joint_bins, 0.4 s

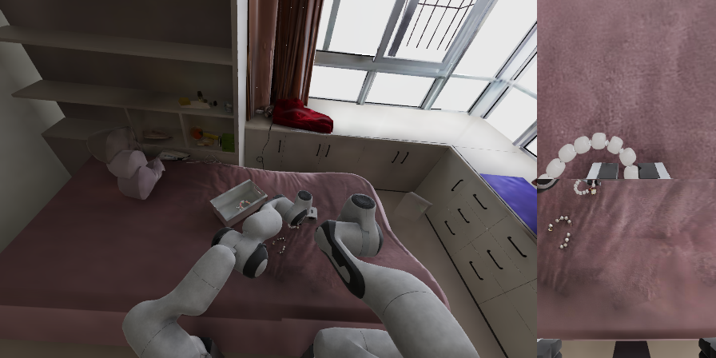R joints 0 -39 -1 -158 1 121 45, 337 -280 356, 4 2 -100, -1 -100 -2, 78. L joints -34 72 -4 -54 9 131 9, 645 -179 40, 11 -1 -99, -7 -100 0, 12. Camera -111 -7 1148, 71 1 -71, 4 -100 3

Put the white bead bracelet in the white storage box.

128 128 128 128 128 128 128 254 140 98 129 92 125 132 117 31
